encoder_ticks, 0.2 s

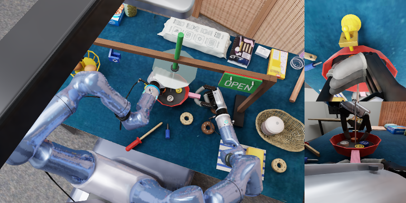R joints 38 -100 9 -44 -97 52 81, 465 -168 67, -12 98 -16, 99 12 0, 17, tips -22 87 131, -28 123 131, -29 83 76, -47 87 73, -63 88 64. L joints -102 -110 -16 -75 -26 77 52, 445 -17 68, -6 -35 -94, 100 -4 -5, 37, tips 32 81 134, 38 136 133, 36 85 76, 53 87 71, 70 91 66. Camera 21 -129 1083, 32 13 -94, 36 -93 0
2478,913,2146,1549,940,2635,2967,17,-22,87,131,-28,123,131,-29,83,76,-47,87,73,-63,88,64,893,798,1865,1199,1750,2919,2640,37,32,81,134,38,136,133,36,85,76,53,87,71,70,91,66

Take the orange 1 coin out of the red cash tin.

2478,913,2146,1549,940,2635,2967,0,-22,87,131,-28,122,131,-29,83,76,-47,87,73,-63,88,64,891,795,1863,1203,1747,2921,2641,0,32,84,133,38,131,131,36,85,76,53,87,71,70,91,66
